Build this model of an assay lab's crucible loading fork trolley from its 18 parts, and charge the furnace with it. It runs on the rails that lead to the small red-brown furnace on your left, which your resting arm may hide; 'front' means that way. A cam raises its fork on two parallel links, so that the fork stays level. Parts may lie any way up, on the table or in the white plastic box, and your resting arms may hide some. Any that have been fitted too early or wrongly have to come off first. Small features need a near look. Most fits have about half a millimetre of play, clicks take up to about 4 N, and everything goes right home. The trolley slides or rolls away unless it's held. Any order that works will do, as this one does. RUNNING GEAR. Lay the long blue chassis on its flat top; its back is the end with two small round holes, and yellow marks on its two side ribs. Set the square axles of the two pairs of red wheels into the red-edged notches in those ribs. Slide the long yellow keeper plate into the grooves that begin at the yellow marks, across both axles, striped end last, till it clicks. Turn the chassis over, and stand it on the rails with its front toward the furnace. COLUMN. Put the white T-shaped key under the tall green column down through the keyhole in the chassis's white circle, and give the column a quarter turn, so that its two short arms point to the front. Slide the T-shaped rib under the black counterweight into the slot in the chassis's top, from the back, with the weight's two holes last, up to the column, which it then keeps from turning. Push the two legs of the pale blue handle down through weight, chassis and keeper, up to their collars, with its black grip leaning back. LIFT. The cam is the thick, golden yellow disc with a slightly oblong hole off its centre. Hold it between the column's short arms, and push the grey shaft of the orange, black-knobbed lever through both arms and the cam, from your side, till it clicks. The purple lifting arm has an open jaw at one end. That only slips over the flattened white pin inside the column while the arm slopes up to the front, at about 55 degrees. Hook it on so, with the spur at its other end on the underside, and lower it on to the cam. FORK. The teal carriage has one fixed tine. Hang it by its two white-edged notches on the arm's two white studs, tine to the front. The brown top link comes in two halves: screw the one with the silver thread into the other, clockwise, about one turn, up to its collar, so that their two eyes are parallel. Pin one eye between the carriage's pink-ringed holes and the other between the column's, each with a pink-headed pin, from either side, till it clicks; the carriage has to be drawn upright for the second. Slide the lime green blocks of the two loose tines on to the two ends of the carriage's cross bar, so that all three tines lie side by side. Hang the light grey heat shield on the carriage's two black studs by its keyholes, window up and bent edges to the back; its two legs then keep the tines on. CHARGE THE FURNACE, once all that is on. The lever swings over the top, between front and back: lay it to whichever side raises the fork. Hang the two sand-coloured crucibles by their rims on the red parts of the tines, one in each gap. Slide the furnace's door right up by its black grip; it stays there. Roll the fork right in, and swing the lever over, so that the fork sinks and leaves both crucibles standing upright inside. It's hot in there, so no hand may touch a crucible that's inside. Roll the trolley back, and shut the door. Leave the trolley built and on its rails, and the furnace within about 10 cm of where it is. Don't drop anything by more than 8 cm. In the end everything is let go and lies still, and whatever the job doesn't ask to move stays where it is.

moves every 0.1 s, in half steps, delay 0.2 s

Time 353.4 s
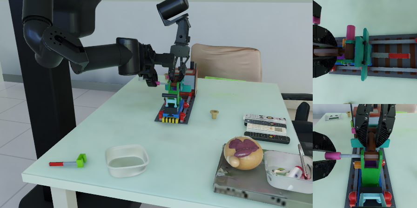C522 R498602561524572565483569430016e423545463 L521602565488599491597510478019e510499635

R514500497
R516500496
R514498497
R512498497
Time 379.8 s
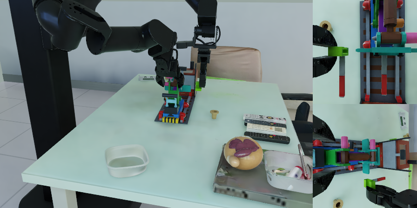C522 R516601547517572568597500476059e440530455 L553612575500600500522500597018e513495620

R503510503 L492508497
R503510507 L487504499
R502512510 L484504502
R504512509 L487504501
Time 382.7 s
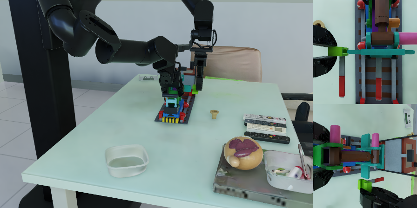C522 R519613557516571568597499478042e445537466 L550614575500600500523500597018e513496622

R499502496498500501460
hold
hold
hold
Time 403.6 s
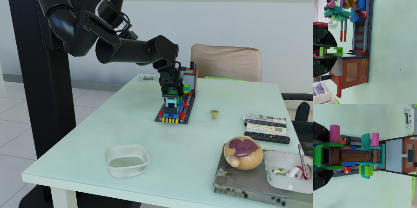C522 R519613557516572568598499478042e445536466 L491591621568572490514500599018e453490689

L517534446
L517538446500504500490
L518534443
L519534445
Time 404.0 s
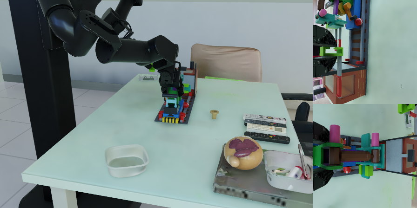C522 R519613557516572568598499478042e445536466 L494599610568573488517500599019e464504684

L519536441499504498490
L517532446e520550468
L515532453500504500490e512546471
L512532456
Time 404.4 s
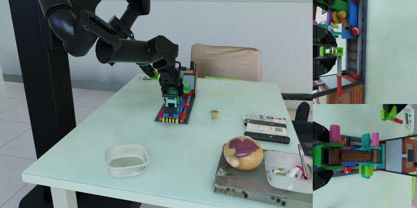C522 R519613557516572568598499478042e445536466 L497606599568572487519500598019e472516676

L513524458
L513520467
L511516474500502500490
L509512479
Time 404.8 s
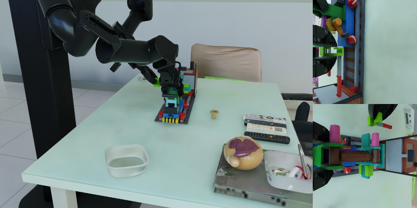C522 R519613557516572568598499478042e445536466 L500611591567573486520501598019e475523671

L508510482
L506506487
L510504492
L513502495
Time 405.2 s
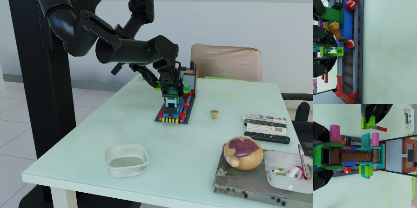C522 R519613557516572568598499478042e445536466 L501614588567573485521501598019e477525668

L518500491
L518500491
L512498493
L505498496e495502504
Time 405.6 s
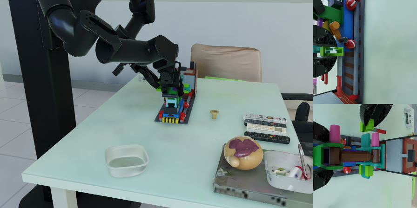C522 R519613557516572568598499478042e445536466 L503614587567573486520500598019e477526667

hold
hold
hold
hold
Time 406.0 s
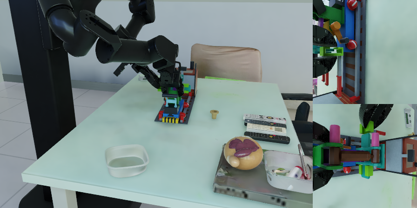C522 R519613557516572568598499478042e445536466 L504614586567573486520500598019e477526667

L501498497500504500490
L502498495
hold
hold
L505500496
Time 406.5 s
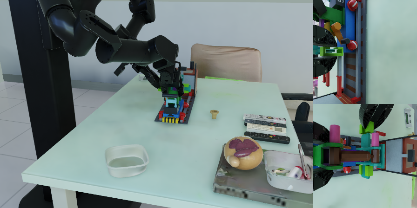C522 R519613557516572568598499478042e445536466 L504614586567572485522500598019e477525667

L509500496
L513498495
L513498495
L516500496
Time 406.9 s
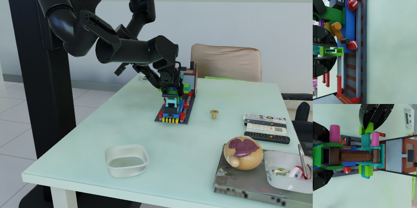C522 R519613557516572568598499478042e445536466 L505614586567573485522501598019e478525667

L517500495
L513500495
L511500496
L511500496
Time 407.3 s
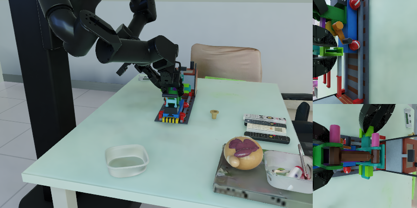C522 R519613557516572568598499478042e445536466 L508614585567573485522500598019e478525667

L516500496
L517500495
L517500495
L516500496
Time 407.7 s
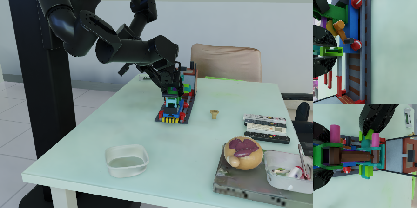C522 R519613557516572568598499478042e445536466 L510614585567573485522501598019e479524667

L516500496
L516500496
L513500495
L500500500
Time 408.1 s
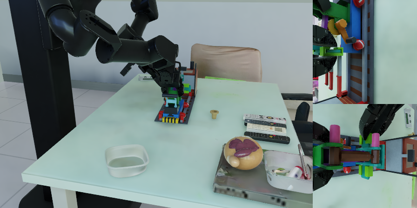C522 R519613557516572568598499478042e445536466 L512614584567573485522501598019e480524666

L500500500
hold
hold
hold
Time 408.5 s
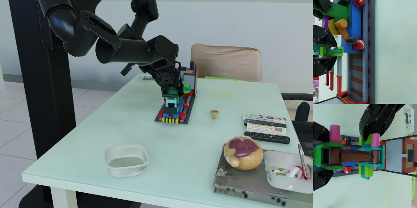C522 R519613557516572568598499478042e445536466 L513614584567573484522500598019e480524666

R501496504502500499490
R503492507
R503492507
R503492507
R503492507
R503492507
R503492507
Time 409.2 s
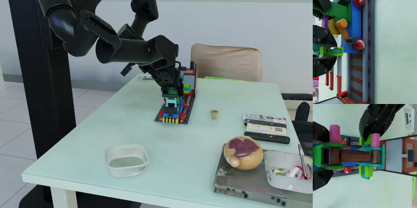C522 R519613557516572568597499478042e445536466 L513614584567572484522501598019e480524666

R502494506
R502494506
R502494506
R502494506 L502500499
R502494506 L503498501
R502494506 L504498500
R501494504 L506498500
R501496504 L507498497
R501496504 L509498496
R501496504 L512498497
R501496504 L512498497
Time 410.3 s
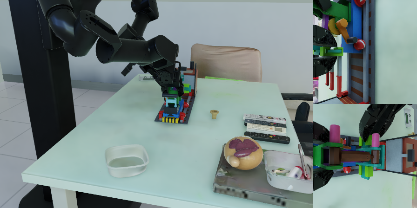C522 R519613557516572568597499477042e445536466 L513614584567573485522500598019e480524666

R501496504 L500500500
R501496504
R501496502
hold
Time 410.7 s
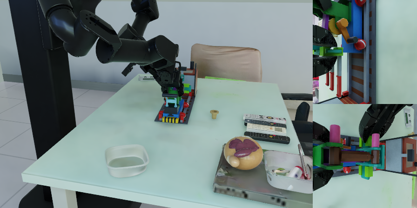C522 R519613557516572568597499477042e445536466 L514614584567573485522500598018e480524666

hold
R499502498
R498506494
R498512490499502503490
R497514488
R497512488
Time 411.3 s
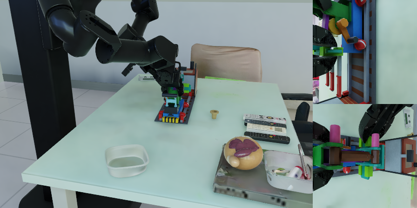C522 R519613558516571568598499478042e445537466 L514614584567572485522500598018e480524666

R497512488
R497512488
R497512488
R497512488
R497512488
R497512488
R498510490
R496510491
R496510491
R497510493
R497508493
R498508494
R498508494 L503500501
R498508494 L504498500
R498508494 L504498500
R498508494 L504498500
R498508494 L508498499
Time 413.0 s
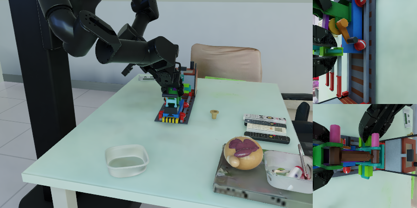C522 R519613557516571569597500477042e445537466 L514614584567573484522501598018e480524666

R498508494 L513498499
R498508494 L511498500
R498508494 L507498501
R498508494 L506498500
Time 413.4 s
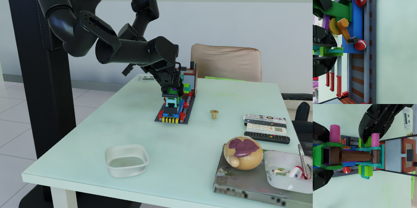C522 R519613557516571569597500477042e445537466 L514614584567573484522501597018e481523666

R498508494 L506498500
R498508494 L507498501
R498508494 L507498501
R498508494 L504498500
R498508494 L504498500
R498508494
R498508494
R498508494496500501516 L503500501500500500516
R498508494496500501516 L503500501500500500516
R498508494498500501514 L503498501500498500514
R500498504502500499507 L497500499500500500506
L497500497
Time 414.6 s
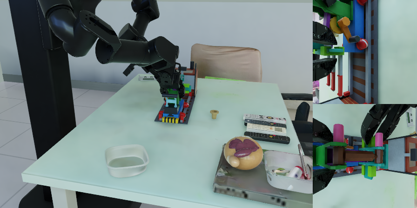C522 R519615556516572568597500477055e445537466 L516613584567573485522500598032e481523666

L495502498
L495502498
L497502497
L497500499
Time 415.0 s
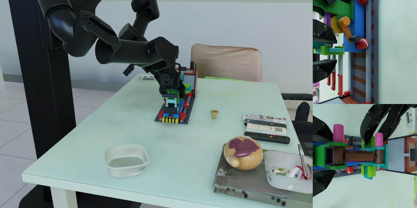C522 R519615556516572568597500477057e445537466 L516613584567572485522500598033e481523666

hold
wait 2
R495480483 L481478506
R492460464 L461458509
R493448445 L447452528507504508500
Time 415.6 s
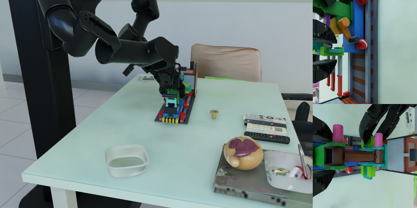C522 R519614556516572568597500477057e444536465 L515613584567572484522500598033e480523667

R492442443 L443454545514506514500
R505448455500498500500 L459466560519510516491
R520454468502496499500 L472484563525514520491
R527464482504498500500 L484492567527514519493
